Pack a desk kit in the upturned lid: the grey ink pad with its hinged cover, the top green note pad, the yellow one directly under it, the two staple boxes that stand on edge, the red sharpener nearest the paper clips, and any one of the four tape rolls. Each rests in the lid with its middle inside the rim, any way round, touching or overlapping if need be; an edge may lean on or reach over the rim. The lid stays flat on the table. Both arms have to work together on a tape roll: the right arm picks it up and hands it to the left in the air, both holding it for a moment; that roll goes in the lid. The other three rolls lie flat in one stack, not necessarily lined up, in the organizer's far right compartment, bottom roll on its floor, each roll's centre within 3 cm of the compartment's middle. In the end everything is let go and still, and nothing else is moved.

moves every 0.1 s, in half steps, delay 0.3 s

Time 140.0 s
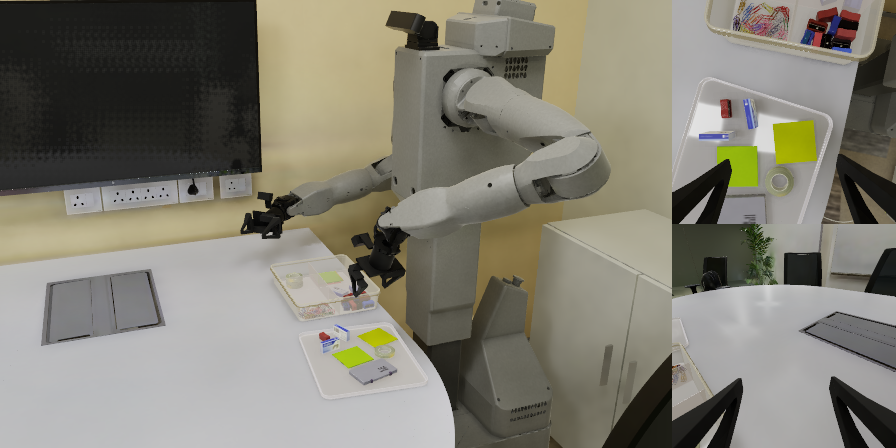C521 R432691733457509410410501543074e551674832 L517693636478592533584501554090e619600575

done
